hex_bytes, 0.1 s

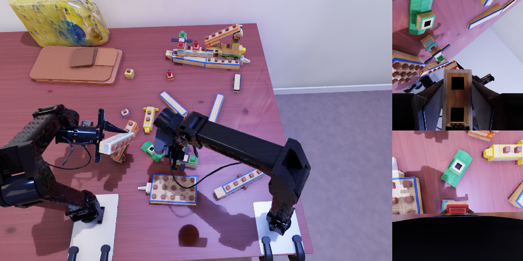R -80 741 330, -28 94 20, 14 -17 98, 31. L -239 697 346, 92 38 12, 16 -62 77, 31. Camera 851, 0 88 47, 100 0 0

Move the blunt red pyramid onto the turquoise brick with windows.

7F37F084387572A82AFFF8047FD7FF800800800FFF
